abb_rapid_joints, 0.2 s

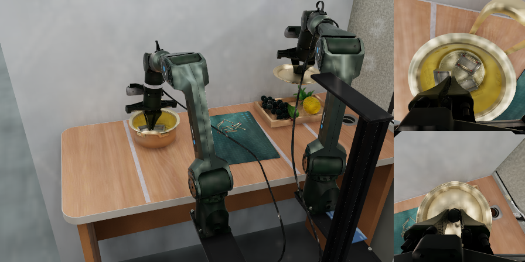R joints -18 95 -84 -2 56 2, 399 -280 194, 45 -14 -88, -31 -95 -1, 22. L joints 6 120 -91 8 67 -9, 404 232 50, -2 13 -99, 21 -97 -13, 2. Camera -690 379 734, 81 -23 -54, -27 -96 0
T_ROB_R: MoveAbsJ [-17.7,95.4,-83.9,-2.2,56.3,1.8], vmax, fine, tool0;
T_ROB_R: g_MoveTo 21.8;
T_ROB_L: MoveAbsJ [5.7,119.6,-91.0,7.6,67.4,-8.6], vmax, fine, tool0;
T_ROB_L: g_MoveTo 1.6;

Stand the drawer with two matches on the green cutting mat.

T_ROB_R: g_MoveTo 10.8;
T_ROB_L: MoveAbsJ [5.5,114.3,-89.4,8.1,66.7,-8.0], vmax, fine, tool0;
T_ROB_L: g_MoveTo 1.8;
